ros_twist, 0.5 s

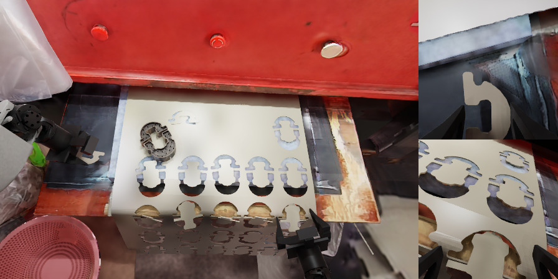R 366 -237 45, 93 3 -36, 13 -95 27, 89. L 573 332 50, -5 -37 -93, -96 29 -6, 45. Camera 259 58 769, 44 -10 -89, -8 -99 7

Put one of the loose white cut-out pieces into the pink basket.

right_twist: {linear: {x: 0.000, y: -0.004, z: 0.002}, angular: {x: 0.00, y: 0.00, z: 0.00}}
right_gripper: {position: 0.089}
left_twist: {linear: {x: 0.003, y: -0.001, z: 0.007}, angular: {x: 0.00, y: 0.01, z: 0.00}}
left_gripper: {position: 0.038}
